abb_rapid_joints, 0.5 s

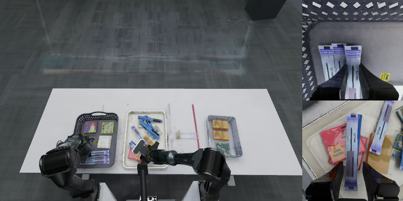R joints 67 101 -47 -31 20 36, 183 20 46, 31 29 -91, 81 -58 8, 37. L joints 15 93 -30 -1 31 -78, 199 355 22, 0 4 -100, 100 3 0, 19. Camera -84 -18 1031, 54 0 -84, -1 -100 -1
T_ROB_R: MoveAbsJ [67.1,100.5,-47.3,-31.3,19.9,36.4], vmax, fine, tool0;
T_ROB_R: g_MoveTo 37.2;
T_ROB_L: MoveAbsJ [14.9,92.9,-30.3,-1.0,31.4,-78.0], vmax, fine, tool0;
T_ROB_L: g_MoveTo 19.0;

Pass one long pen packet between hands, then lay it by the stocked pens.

T_ROB_R: MoveAbsJ [67.2,101.5,-47.4,-30.5,20.0,35.4], vmax, fine, tool0;
T_ROB_R: g_MoveTo 38.2;
T_ROB_L: MoveAbsJ [14.3,92.9,-30.3,-1.0,31.6,-78.7], vmax, fine, tool0;
T_ROB_L: g_MoveTo 5.8;
